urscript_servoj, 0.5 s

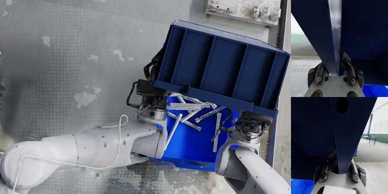R joints 12 -41 -26 -98 24 46 -60, 623 -247 327, 91 -4 42, -4 -100 0, 5. L joints -7 -83 22 -75 -45 57 71, 636 -5 329, 91 -3 42, -4 -100 0, 5. Camera 304 -16 1200, 22 5 -97, 20 -98 0
servoj([0.2142, -0.7209, -0.4616, -1.7114, 0.4236, 0.7959, -1.0405]) # right
rq_move(245) # right
servoj([-0.1242, -1.4411, 0.3826, -1.3135, -0.7827, 0.9901, 1.2384]) # left
rq_move(245) # left

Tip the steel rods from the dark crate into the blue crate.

servoj([0.4234, -0.7545, -0.5041, -1.6842, 0.4688, 0.7831, -0.6095]) # right
rq_move(255) # right
servoj([-0.3511, -1.4635, 0.4691, -1.3028, -0.9012, 0.9260, 0.8417]) # left
rq_move(255) # left
